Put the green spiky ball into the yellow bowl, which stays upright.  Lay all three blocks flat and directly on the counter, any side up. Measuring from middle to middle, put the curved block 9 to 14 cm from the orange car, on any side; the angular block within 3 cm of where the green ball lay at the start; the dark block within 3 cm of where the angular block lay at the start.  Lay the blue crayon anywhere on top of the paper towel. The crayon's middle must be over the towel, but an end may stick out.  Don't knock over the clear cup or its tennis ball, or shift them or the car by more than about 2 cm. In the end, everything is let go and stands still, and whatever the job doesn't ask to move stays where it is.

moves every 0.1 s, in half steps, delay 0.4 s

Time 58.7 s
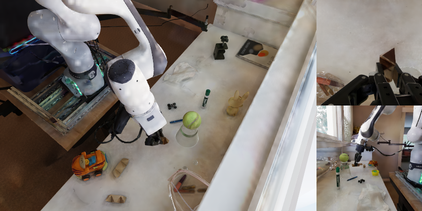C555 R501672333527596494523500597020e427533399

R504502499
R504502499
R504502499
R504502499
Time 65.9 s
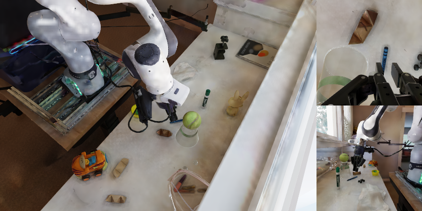C555 R515677359526596504475502597021e430534400

R508518507
R505508504
R502504503
hold
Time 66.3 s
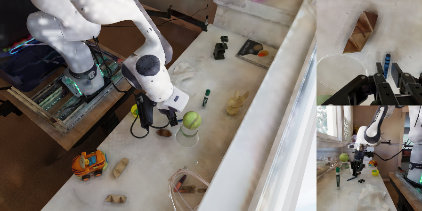C555 R516685360528596507476500597021e431538389

hold
hold
R498502501500502503478
R498500501498500501478
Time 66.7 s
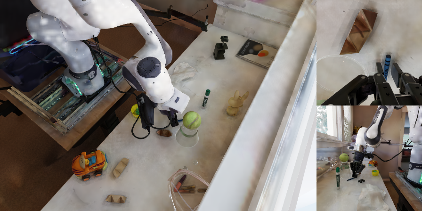C555 R517686360528596507476500597021e432539387

R499498498498500501481
R499498498498500501490
R499498498500500500493
R497498500500500500493
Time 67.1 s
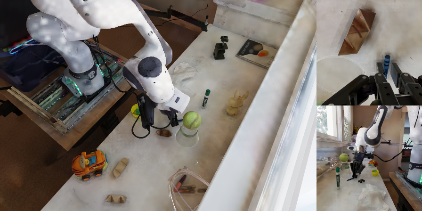C555 R517686361527596507477500597010e433539387

R493484498500500500493
R489470498
R479438495
R466412495
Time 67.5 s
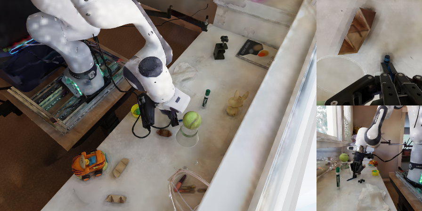C555 R517686360527596506477500597006e432538389

R459406495498496504493
R456412495495496506493
R464440499493494508493
R474464502495496506493
R481484504498496504493
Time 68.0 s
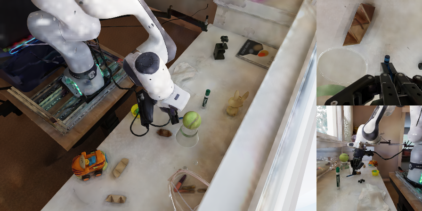C555 R516677359530595508479498598006e430535398

R485498506
R486506508
R486508508
R489506506
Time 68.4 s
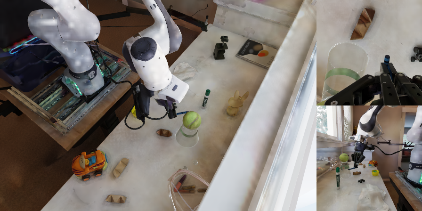C555 R514668358528596505479501598006e430532414

R492502503
hold
hold
hold
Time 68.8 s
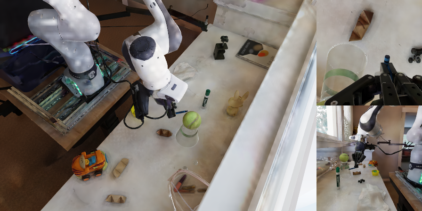C555 R512669359527596507478500597006e431532416

hold
hold
hold
hold
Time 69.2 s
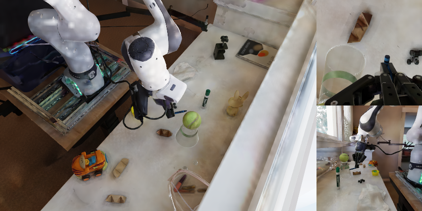C555 R512669359527596507477500597006e431532417

hold
R504500522500508497493
R506500545501516494493
R507500570500522493493
R504496584495524494493
R501494586492526493493
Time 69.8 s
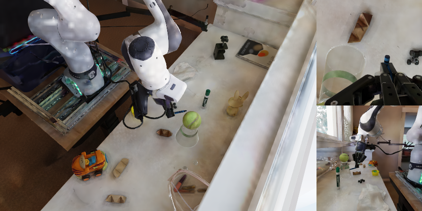C555 R512669360528596507478499598006e431532419

R497492584491530494493
R498492581491534494493
R497492580491534492493
R498492581491534492493
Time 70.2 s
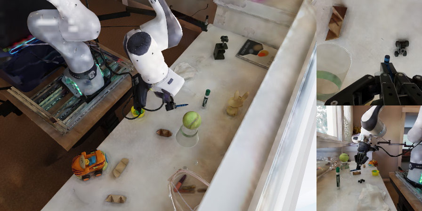C555 R514670372533594507489496599006e430532427

R498492581493534490493
R499492583494534492493
R499492583494534492493
R499492583493534490493
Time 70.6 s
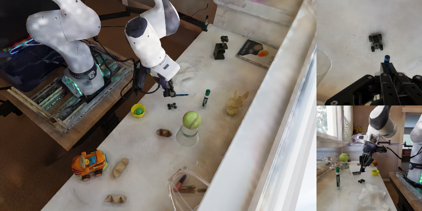C555 R515669386538593501504498600006e426534439

R500492584493534490493
R501492586493534490493
R503492585492536489493
R503490585492536489493
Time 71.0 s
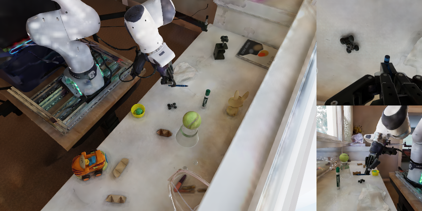C555 R516669399541591493520498598006e420536448

R504490584491534487493
R506486582491532487493
R506484582488532487493e379616629
R506484582488532487493e365638627
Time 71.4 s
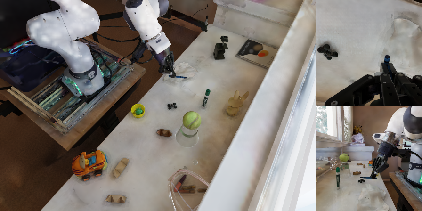C555 R516669413542589485536499593006e413540457

R509482583485534486493
R521494576484534485493
R534502569485530483493
R534504549488522487493
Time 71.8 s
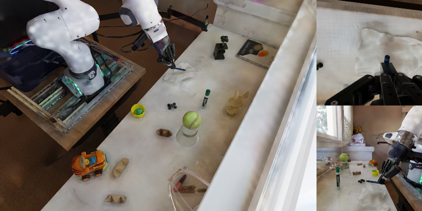C555 R516670427542588477550498586006e402551471

R536514528493514490493
R500500500500500500493
R500500500500500500493
R495486496
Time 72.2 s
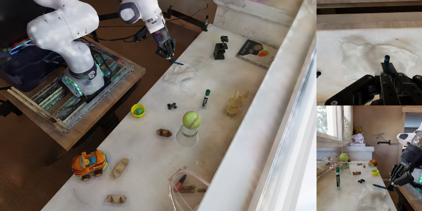C555 R515673436541585467562500579006e391565482

R498484504
R504482512e482500493
R505484516
R505486516
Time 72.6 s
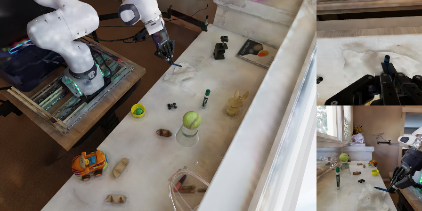C555 R514674434540585466563501577006e391566483

R505486516
R525484521503498500493
R541486525505500504493
R541488522505500504493
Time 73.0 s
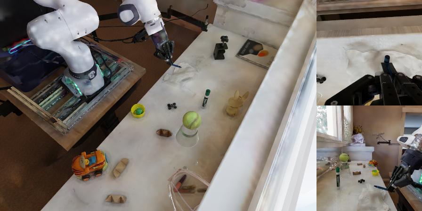C555 R514673434540585467564501577006e391566482

R547494517506504505493
R548500512506504505493
R549504509505504506493
R545504507504504505493
R536510506
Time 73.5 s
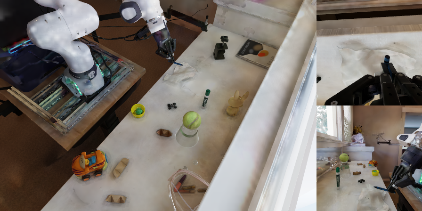C555 R517672437538587469563500577006e393565483

R531516505
R526520505
R523518508
R524516505
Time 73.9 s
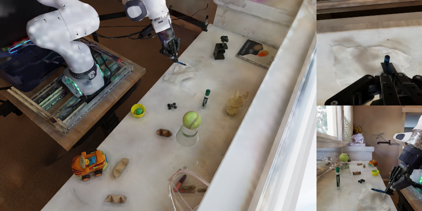C555 R521672437536588470565499576006e397565484

R524516505
R524512505
R525508507
R525504507
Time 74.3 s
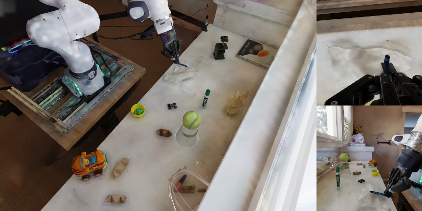C555 R522675437534589470565501576006e400566485

R525502507
R522502506
R514500505
R508500504
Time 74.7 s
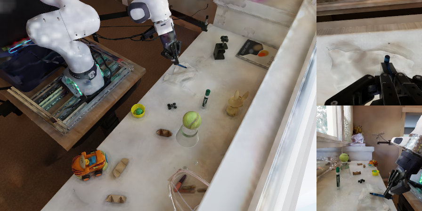C555 R522676437534589469565501576006e402566485

hold
R497500502
R495500504
R494500502
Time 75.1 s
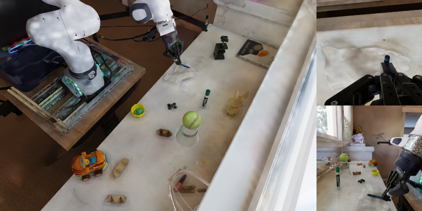C555 R525676437535588470565500576006e404566486

R496500501
R496500498
R496500498
R496500498
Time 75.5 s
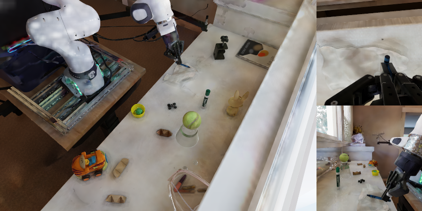C555 R525676438535589470565500576006e404566486

R496498495
R496498495
R496498495
R496498498
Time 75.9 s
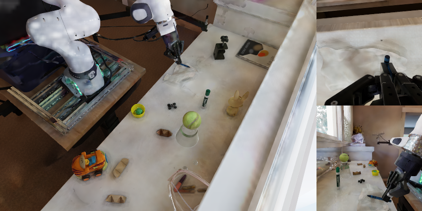C555 R525676438535589471565499576006e404566485

hold
hold
hold
hold
hold
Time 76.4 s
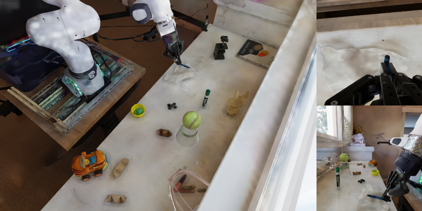C555 R525676438535589470565500576006e404566485

hold
hold
hold
hold
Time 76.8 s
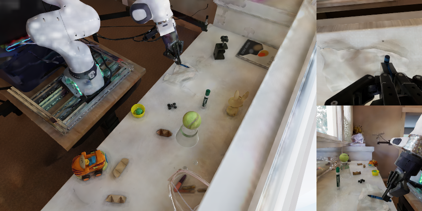C555 R524676438535589471565499576006e404565485

hold
R498504494500502500493
R497508490498504501493
R496508488
R497512490
R497516490
R500514493
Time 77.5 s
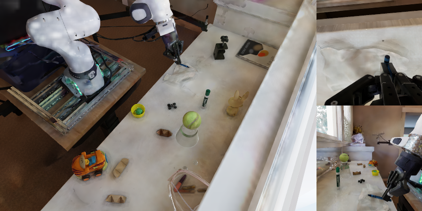C555 R524676437535589470565499576006e404565485

R502514496
R505512496
R505510496
R505510496
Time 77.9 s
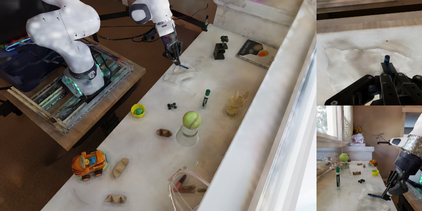C555 R523677436534589470566500575006e404565485

R505510496
R505508496
R508506497
R507502500
R508500501
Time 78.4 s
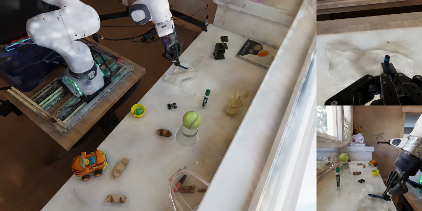C555 R523678436534589470566500575006e404565485

R508498504
R506498505
R505498504
hold
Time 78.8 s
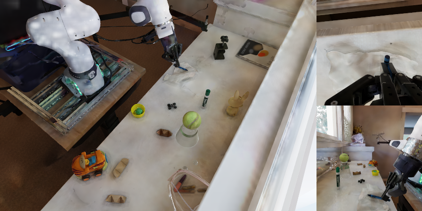C555 R523678435534589469567500574006e405566486

hold
hold
hold
R497500500501502502514
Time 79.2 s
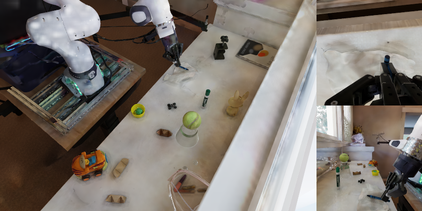C555 R524678436535589470566500575006e405566486

R497500500501502502509
R497500500501502502509
hold
R497488502
R497474502502502503500
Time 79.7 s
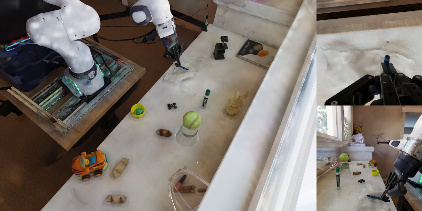C555 R524678436535589470566500575015e405566486

R495444506506500508500
R491418512508500511500
R490394517515500517540
R487382519520500520540
